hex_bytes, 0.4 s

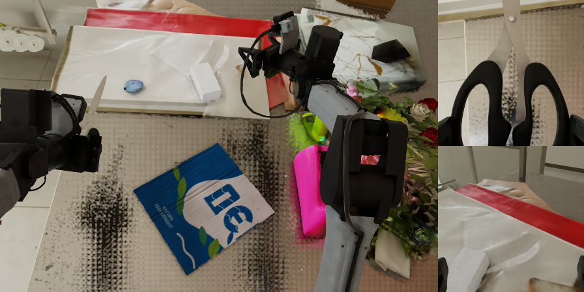R 146 534 637, -62 21 75, 77 1 64, 98. L -231 576 346, 4 79 61, 100 3 -9, 85. Camera 714, 8 84 53, 100 -9 0

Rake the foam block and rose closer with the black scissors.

8008008008008008000005F484D9348097BD7C08FC
